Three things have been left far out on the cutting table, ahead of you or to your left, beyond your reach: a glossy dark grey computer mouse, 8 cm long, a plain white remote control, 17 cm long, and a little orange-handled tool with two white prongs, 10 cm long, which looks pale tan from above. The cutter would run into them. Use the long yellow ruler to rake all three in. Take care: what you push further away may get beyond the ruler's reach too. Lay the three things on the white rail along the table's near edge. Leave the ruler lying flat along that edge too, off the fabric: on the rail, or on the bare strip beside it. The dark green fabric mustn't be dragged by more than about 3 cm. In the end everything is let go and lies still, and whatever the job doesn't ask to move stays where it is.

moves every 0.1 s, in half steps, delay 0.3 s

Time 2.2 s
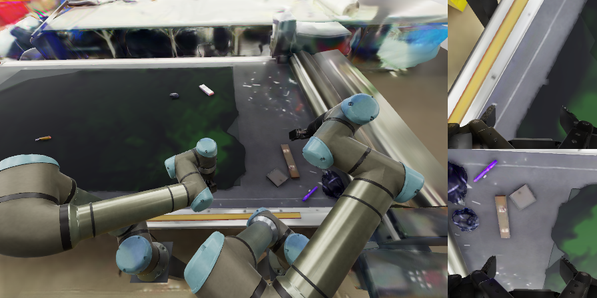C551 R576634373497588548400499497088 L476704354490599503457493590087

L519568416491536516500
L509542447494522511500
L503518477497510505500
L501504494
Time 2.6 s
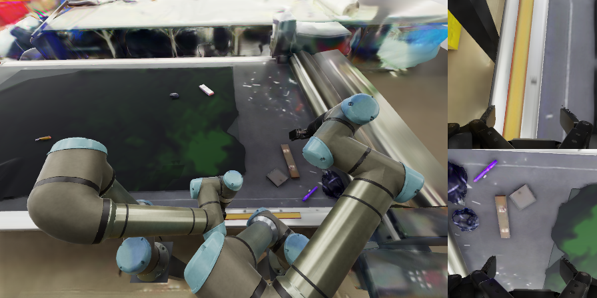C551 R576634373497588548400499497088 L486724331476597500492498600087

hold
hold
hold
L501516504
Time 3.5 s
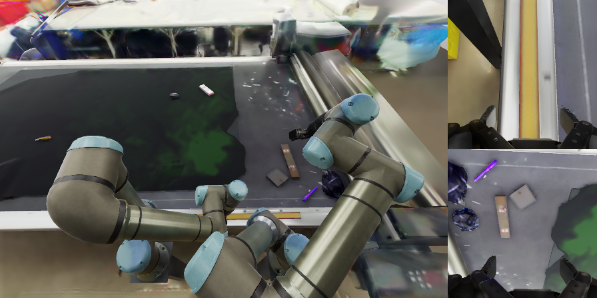C551 R576634373497588548400499497088 L487732327473596500499500600087

hold
hold
L498502500500500502462
L500504500500500500462
L500504500500500500464
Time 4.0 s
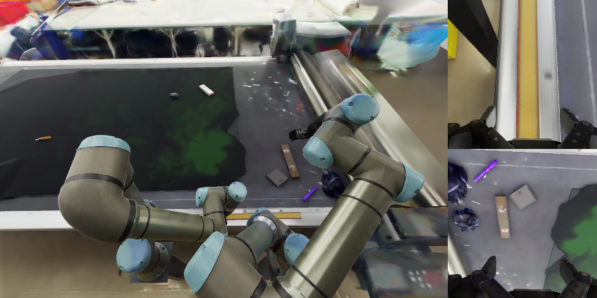C551 R576634373497588548400499497088 L487736328473596500499500600087

L502504502500500500481
hold
L500504500
hold
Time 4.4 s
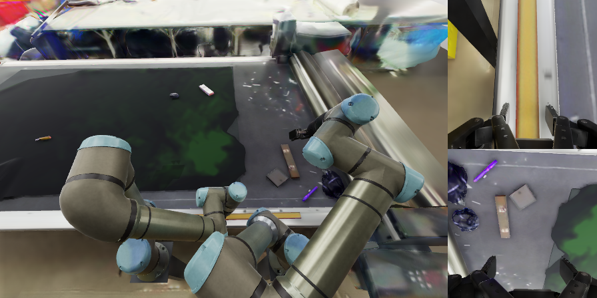C551 R576634373497588548400499497088 L487736328473596500499500600051

L502504500
hold
L500504500
hold
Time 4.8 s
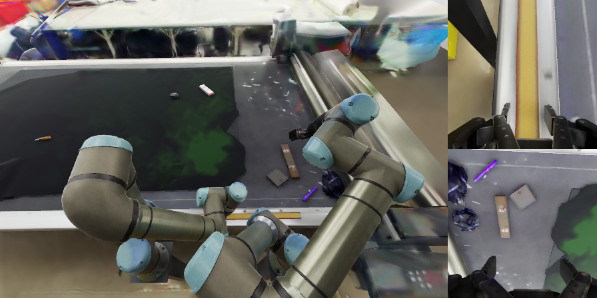C551 R576634373497588548400499497088 L487737328472596500499500600049

L500504500
L500504500
L500500500
hold
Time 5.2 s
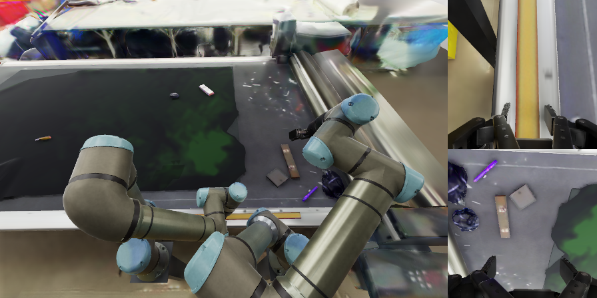C551 R576634373497588548400499497088 L487737328472596500499500600049

hold
L502504502
L502504502
hold
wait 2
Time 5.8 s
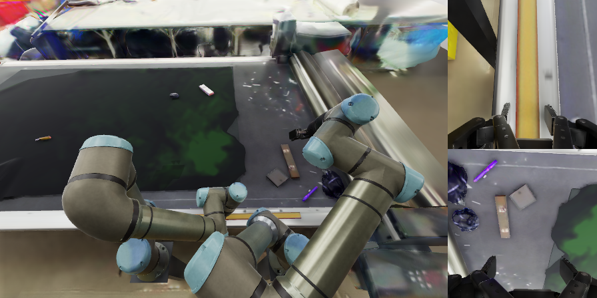C551 R576634373497588548400499497088 L487737328472596500499500600050

hold
hold
L504498501500500498460
L506494501502500498460
L506494501502500498460
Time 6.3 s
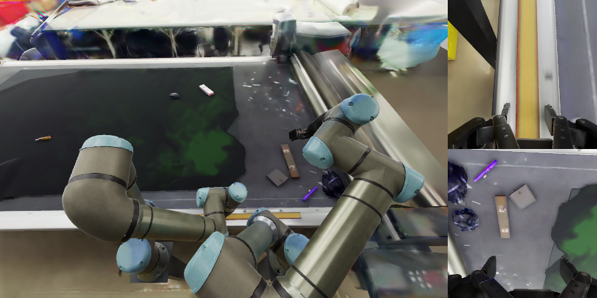C551 R576634373497588548400499497088 L486737328472596500499500600050

L500500500
L500500500500500500500
hold
L498498498498500502514
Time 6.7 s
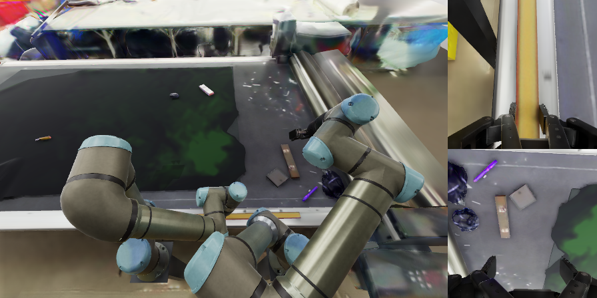C551 R576634373497588548400499497088 L486736328472596500499500600033

hold
hold
L500500500500500500493
L500500500500500500486
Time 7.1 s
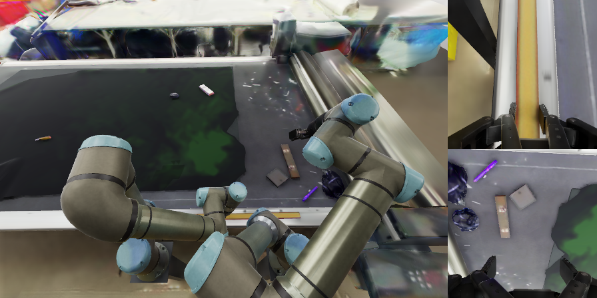C551 R576634373497588548400499497088 L486737328471596500499500600036

L500500500500500500487
hold
hold
L500488500500500500466
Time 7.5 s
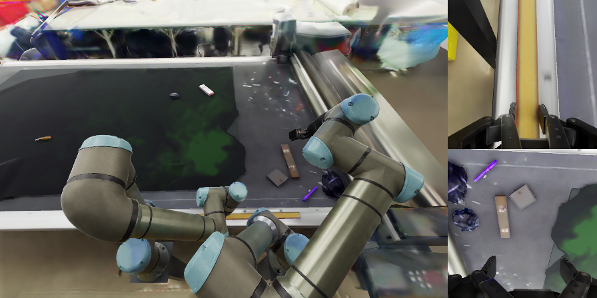C551 R576634373497588548400499497088 L486736328471596500499500600033

L500476500500500500466
L502446520500500500466
L503428540
L499408570500502500490
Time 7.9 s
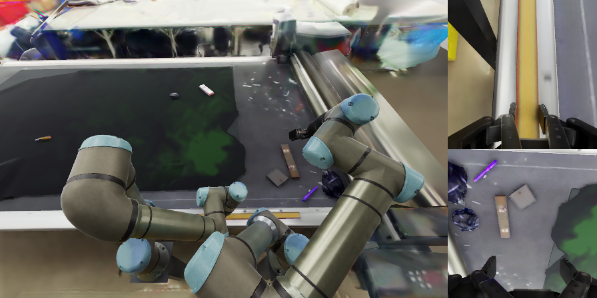C551 R576634373497588548400499497088 L486736328471596500499500600033

L493406581500506502490
L489402590500514502490
L485402589500520502490
L480400588500530502490
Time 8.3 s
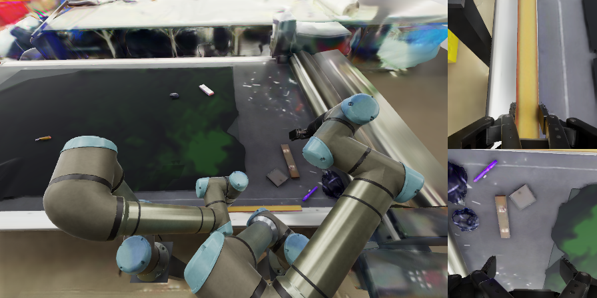C551 R576634373497588548400499497088 L486723336471596499500501600033

L478400589501536504490
L486436556502526502490
L493472524502510500490
hold
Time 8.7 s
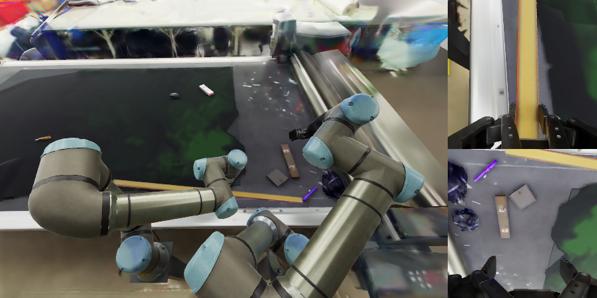C551 R576634373497588548400499497088 L483705352469595504514501599033

hold
hold
hold
L502498502
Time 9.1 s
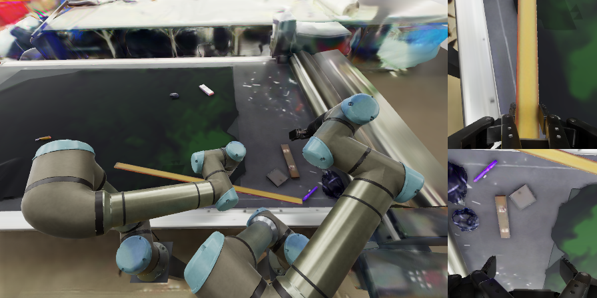C551 R576634373497588548400499497088 L482700357469595507521500598033

L506496507498502500490
L512494516498506498490
L516494527495508497490
L520492537495510495490
L524490546493512495490
L528488555494514493490
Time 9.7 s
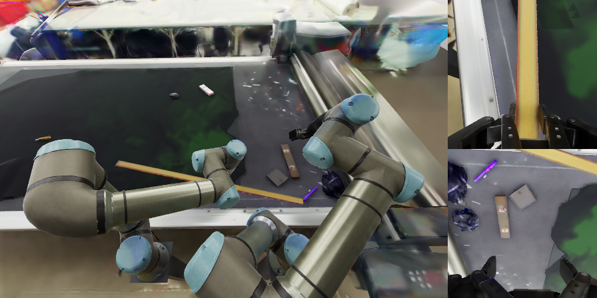C551 R576634373497588548400499497088 L483699358470595506523501597033

L531488565494516491490
L531486575494520491490
L529486586492522492490
L529484596494524489490
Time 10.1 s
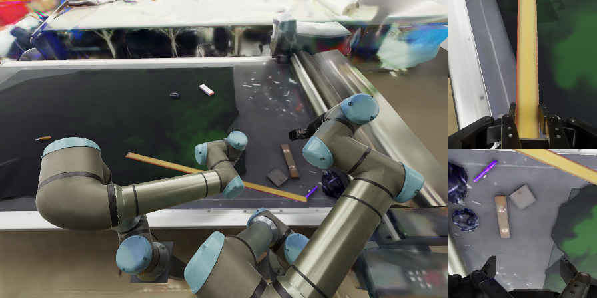C551 R576634373497588548400499497088 L488697367474596505531503595033

L525484605493524487490
L521484614495528487490
L515486624495528489490
L509488633499530488490
